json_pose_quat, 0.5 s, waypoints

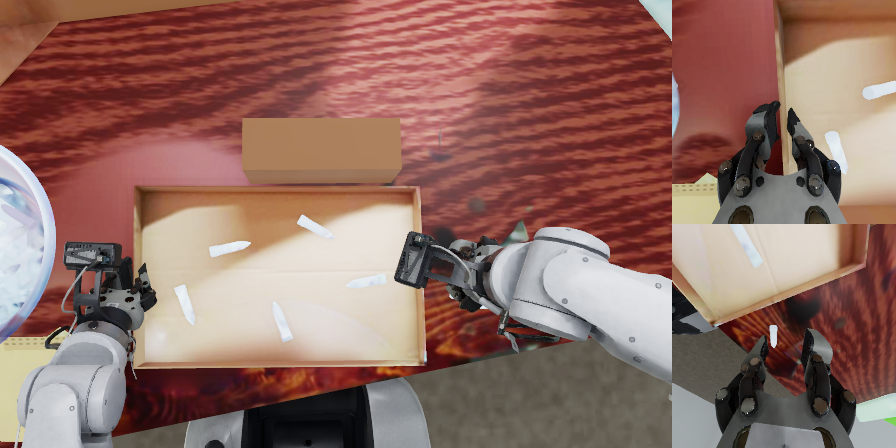R 310 -222 103, 7 15 -99, 94 -33 2, 47. L 318 275 22, 64 -2 -77, -3 -100 0, 9. Camera 294 -3 850, 12 -5 -99, -1 -100 5
{"right": {"position": [0.310, -0.222, 0.103], "rotation": [0.038, -0.812, -0.578, -0.072], "gripper": 0.047}, "left": {"position": [0.318, 0.275, 0.022], "rotation": [0.005, 0.941, -0.012, 0.339], "gripper": 0.009}}

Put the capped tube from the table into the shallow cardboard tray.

{"right": {"position": [0.263, -0.265, 0.083], "rotation": [0.047, -0.834, -0.545, -0.072], "gripper": 0.046}, "left": {"position": [0.318, 0.275, 0.021], "gripper": 0.000}}
